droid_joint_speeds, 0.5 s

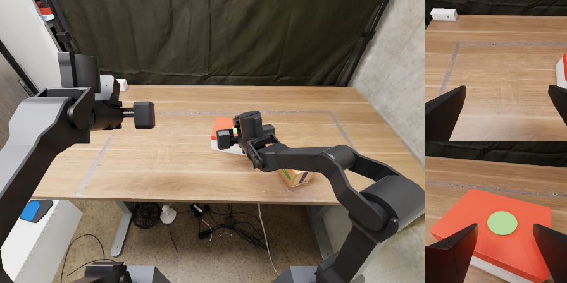R joints 26 102 56 20 17 8, 465 -73 116, 89 12 -44, 14 -99 1, 58. L joints 0 70 75 -44 -1 -1, 355 250 279, 78 1 -63, 1 -100 0, 86. Camera -57 16 618, 68 1 -73, 1 -100 -1

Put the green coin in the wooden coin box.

[-0.01, 0.06, 0.05, 0.00, -0.01, -0.01, 0.32, 0.00, 0.00, 0.00, 0.00, 0.00, 0.00, 0.00]
